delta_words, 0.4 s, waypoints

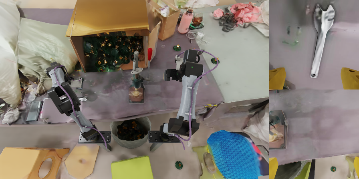R 248 691 475, -3 89 46, 100 3 0, 93. L -432 885 491, 1 100 4, 11 4 -99, 66. Camera 1002, 1 87 49, 100 -1 0

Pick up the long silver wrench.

L right 3 down 3 near 8 tipnear 2 tipright 1 close 1
